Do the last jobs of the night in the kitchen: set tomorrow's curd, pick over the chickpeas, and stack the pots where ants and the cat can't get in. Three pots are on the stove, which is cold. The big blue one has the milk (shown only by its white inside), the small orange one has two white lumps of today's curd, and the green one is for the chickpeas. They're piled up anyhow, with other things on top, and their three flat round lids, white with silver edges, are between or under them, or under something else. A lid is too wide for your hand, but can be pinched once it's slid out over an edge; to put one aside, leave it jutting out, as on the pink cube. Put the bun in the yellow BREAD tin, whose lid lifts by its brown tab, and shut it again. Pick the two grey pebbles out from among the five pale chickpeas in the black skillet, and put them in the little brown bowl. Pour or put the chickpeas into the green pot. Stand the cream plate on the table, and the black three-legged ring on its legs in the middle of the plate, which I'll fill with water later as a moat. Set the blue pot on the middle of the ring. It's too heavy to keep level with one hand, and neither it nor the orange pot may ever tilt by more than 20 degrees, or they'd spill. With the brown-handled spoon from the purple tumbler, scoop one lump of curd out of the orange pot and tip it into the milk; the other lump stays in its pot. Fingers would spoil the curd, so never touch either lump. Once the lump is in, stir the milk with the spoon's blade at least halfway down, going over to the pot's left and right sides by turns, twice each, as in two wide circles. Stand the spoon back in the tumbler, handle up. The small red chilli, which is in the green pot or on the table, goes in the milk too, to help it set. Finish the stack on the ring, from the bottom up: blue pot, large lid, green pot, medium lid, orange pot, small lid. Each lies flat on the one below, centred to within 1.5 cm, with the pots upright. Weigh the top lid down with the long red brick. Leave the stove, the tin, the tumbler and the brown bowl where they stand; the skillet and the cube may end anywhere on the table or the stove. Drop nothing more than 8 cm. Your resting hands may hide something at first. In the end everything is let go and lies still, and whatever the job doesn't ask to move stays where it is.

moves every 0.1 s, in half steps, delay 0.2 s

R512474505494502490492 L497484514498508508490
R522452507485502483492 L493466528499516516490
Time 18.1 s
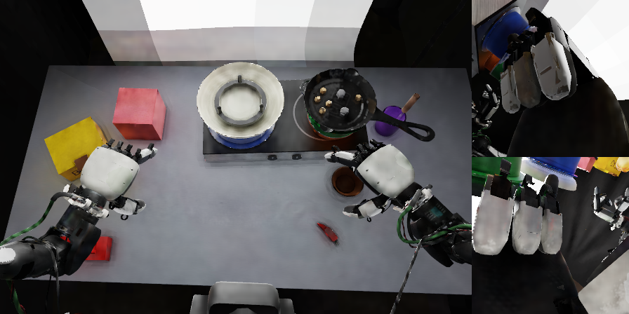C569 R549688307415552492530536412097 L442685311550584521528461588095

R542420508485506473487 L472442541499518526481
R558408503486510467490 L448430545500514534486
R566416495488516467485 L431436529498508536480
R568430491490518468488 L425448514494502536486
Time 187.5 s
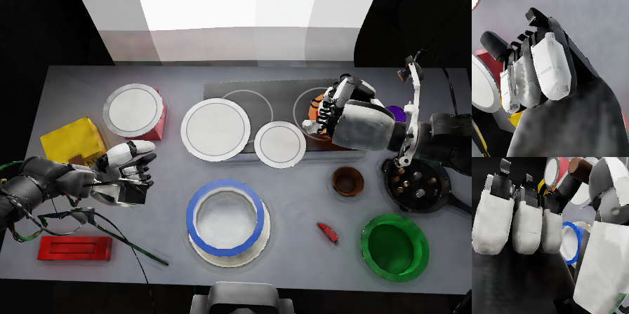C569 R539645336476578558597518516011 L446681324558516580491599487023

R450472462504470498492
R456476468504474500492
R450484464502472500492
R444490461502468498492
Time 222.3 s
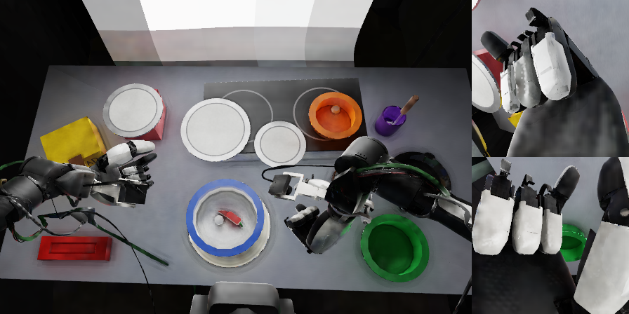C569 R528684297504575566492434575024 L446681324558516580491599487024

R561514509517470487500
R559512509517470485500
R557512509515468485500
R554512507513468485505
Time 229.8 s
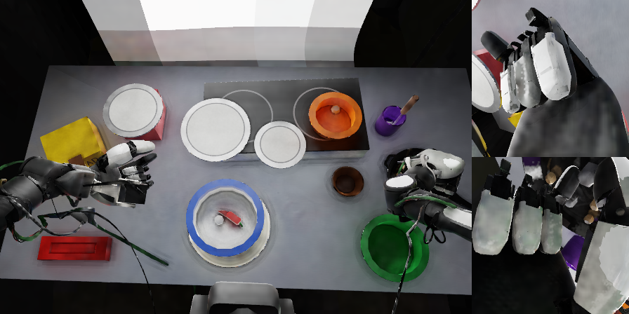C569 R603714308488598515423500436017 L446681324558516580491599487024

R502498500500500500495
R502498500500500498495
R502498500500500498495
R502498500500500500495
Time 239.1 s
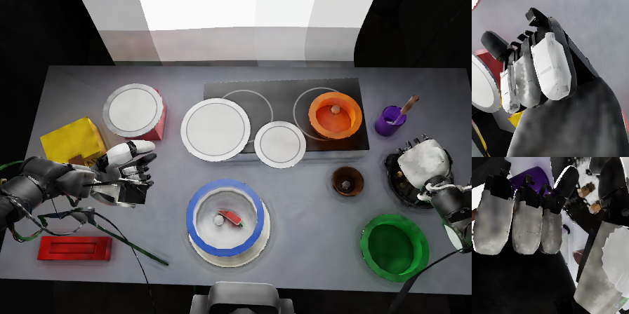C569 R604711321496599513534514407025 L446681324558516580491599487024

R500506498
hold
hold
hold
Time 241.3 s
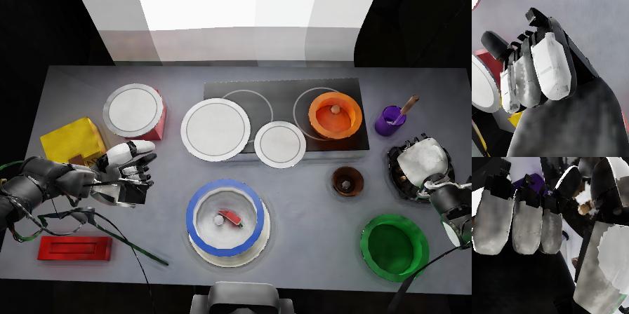C569 R606714323496599513533513407012 L446681324558516580491599487024

R502498502500500500495
R502498502500500500495
R500498500500500500495
R500482500500500500507
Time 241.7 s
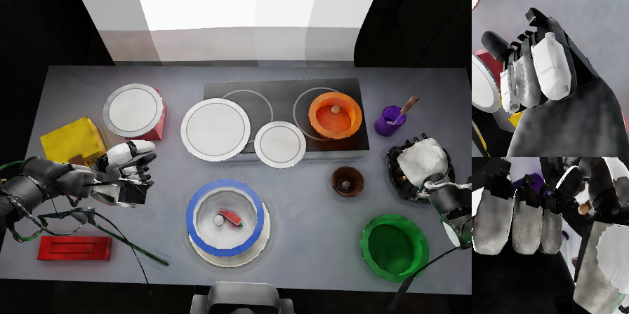C569 R606714323496599513533513407011 L446681324558516580491599487024

R500466500
R502452502
R502446506
R504462506
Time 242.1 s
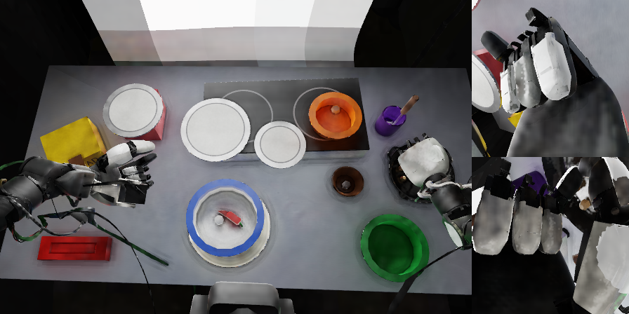C569 R605711322496599512533512407011 L446681324558516580491599487024

R502482504
R502496502
hold
hold
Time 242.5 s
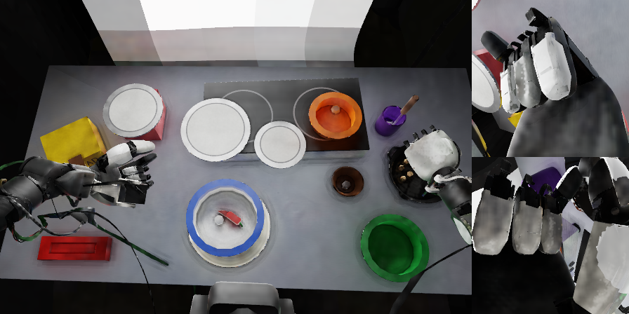C569 R606704323497599513533513407011 L446681324558516580491599487024

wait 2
R472492491500500508500
R443484485501500514500
R427478482501500518500
R429472483501502518500
R449476488501502512500
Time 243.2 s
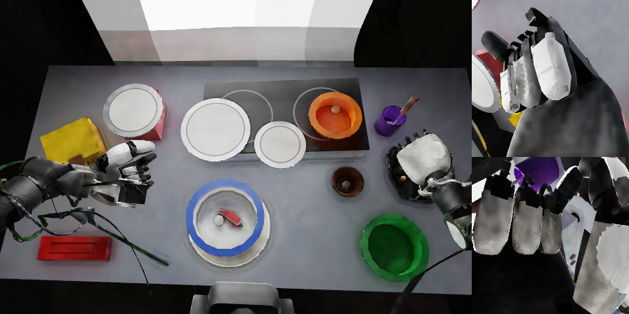C569 R596704320488599511533515407011 L446681324558516580491599487025

R447480491501502512500
R439484487501502516500
R443488489501500514500
R441492489501500512500
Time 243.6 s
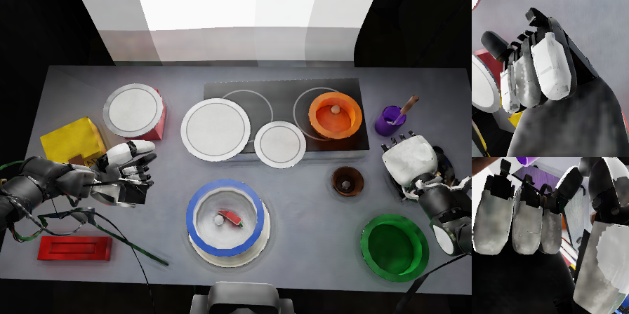C569 R585700317478597512529518406011 L446681324558516580491599487025

R435494491501502514500
R444498493501502514500
R440502493501500514500
R432506493499502514500
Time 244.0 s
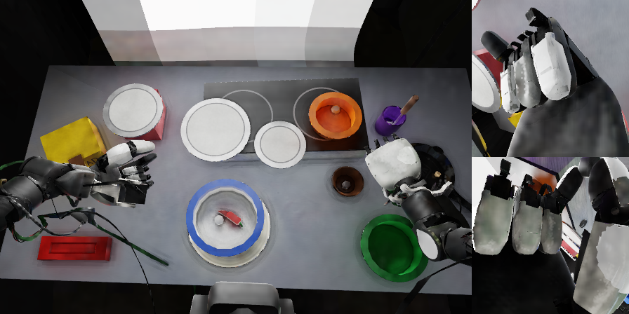C569 R575699316471595513528521406011 L446681324558516580491599487025

R438506493499500514500
R446514495499500512500
R454520496500500508500
R460530502
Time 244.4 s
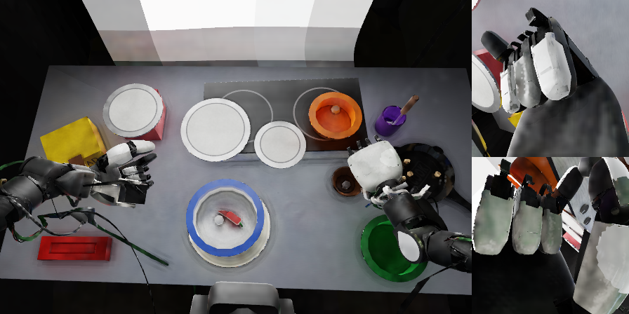C569 R563701315463592512526523406011 L446681324558516580491599487025

R468540504
R484530503498500502514
R494512502500502500514
R500502502500502500508
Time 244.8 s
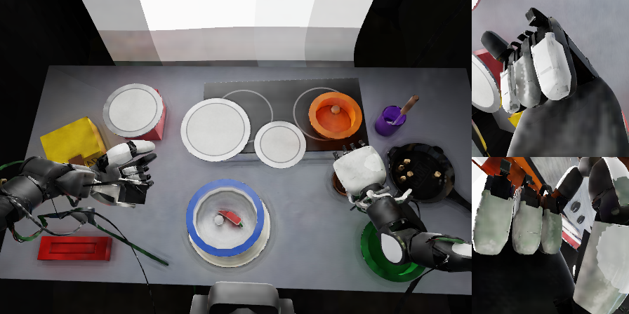C569 R556707314460591512526523406012 L446681324558516580491599487025

R502498504502502500506
R504498504502500500505
R504498502500500500505
R504498502500500498505
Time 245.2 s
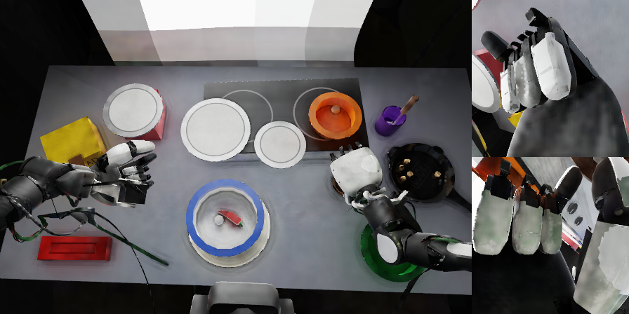C569 R556707315460591512525523406015 L446681324558516580491599487025

R510480498
R518460495
R526444495
R530440497
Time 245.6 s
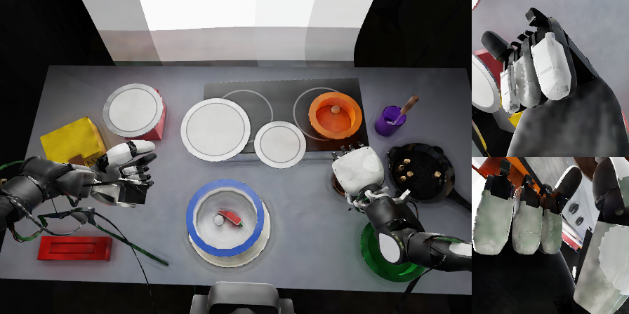C569 R558704314461591511524523406016 L446681324558516580491599487025

R520462499
R510484500
hold
R496500496
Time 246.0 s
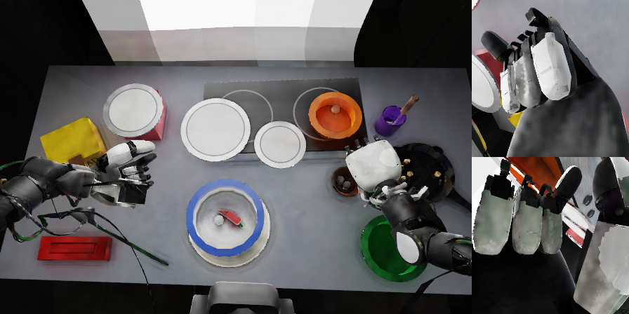C569 R562696314462591513524524406016 L446681324558516580491599487025

R498500496
R496500498
R498502498
hold
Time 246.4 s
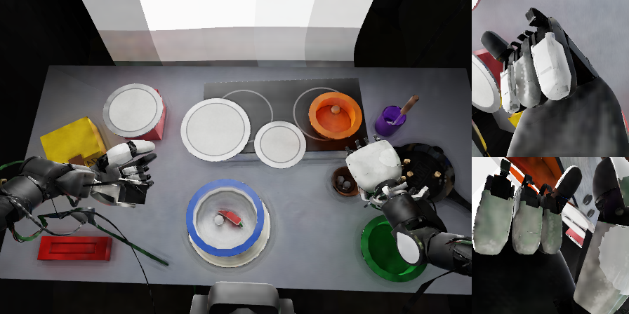C569 R562696314461591513524524406016 L446681324558516580491599487025

hold
R518502497498510498506
R538504492494518494506
R557506487492526492509
R571506487490532490508
R550504492494522492507
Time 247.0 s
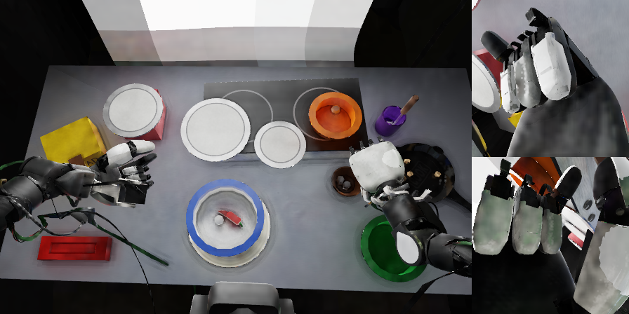C569 R567697313465593513516520403018 L446681324558516580491599487025

R548502492494522494509
R561506487490528492509
R546504490492522494508
R550502492494522492510
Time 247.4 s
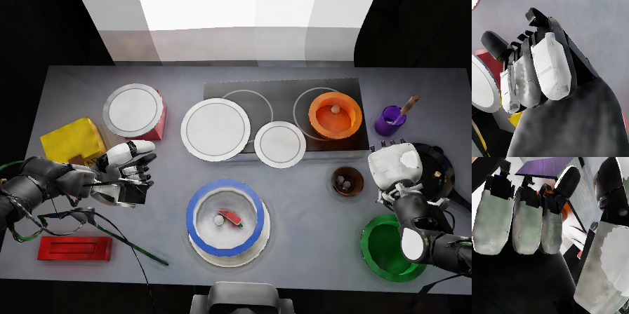C569 R578698310473595513499513401023 L446681324558516580491599487025

R562504491492528490508
R548504494494522494507
R550502494494522494509
R564504491492528490509
